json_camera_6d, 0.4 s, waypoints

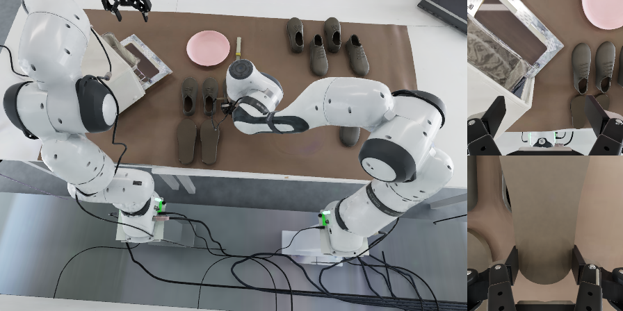R 24 -164 1127, 1 24 97, 100 -5 1, 56. L -342 -463 964, 3 41 91, 100 5 -5, 88. Camera 1085, 0 -33 -94
{"right": {"position": [0.024, -0.164, 1.127], "rotation": [-0.051, -0.971, 0.235, 0.999, -0.051, 0.006], "gripper": 0.056}, "left": {"position": [-0.342, -0.463, 0.964], "rotation": [0.068, -0.913, 0.403, 0.997, 0.050, -0.055], "gripper": 0.088}}

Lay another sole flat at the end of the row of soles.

{"right": {"position": [-0.006, -0.022, 1.086], "rotation": [-0.012, -0.977, 0.214, 1.000, -0.012, 0.000], "gripper": 0.017}, "left": {"position": [-0.342, -0.463, 0.964], "rotation": [0.068, -0.913, 0.403, 0.997, 0.050, -0.055], "gripper": 0.088}}
